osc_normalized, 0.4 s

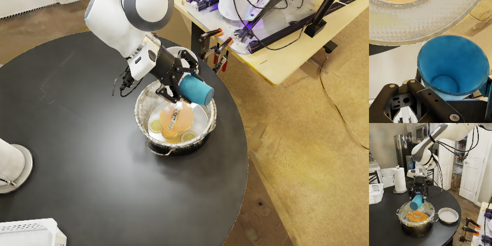R 456 239 222, -38 60 -70, -92 -31 23, 71. Camera 768 547 904, -29 -33 -90, -74 67 0

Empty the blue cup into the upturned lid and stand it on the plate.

[-0.202, -0.381, 0.031, -0.503, 0.476, -0.376, 0.30]
